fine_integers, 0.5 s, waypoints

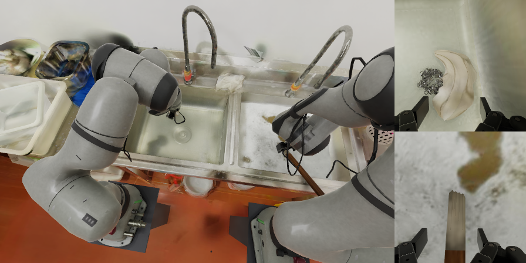R 358 -398 143, 0 0 -100, 28 -96 0, 74. L 564 227 31, 27 14 -95, 96 -16 25, 74. Camera 6 0 1023, 40 6 -91, 14 -99 0
35760,-39815,14348,-31073,-4402,44,7358,56412,22727,3086,22943,19844,4534,7360

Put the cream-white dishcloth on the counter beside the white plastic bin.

36316,-39805,12433,-31071,-4402,20,7077,56595,22997,1915,23077,19913,4375,7355
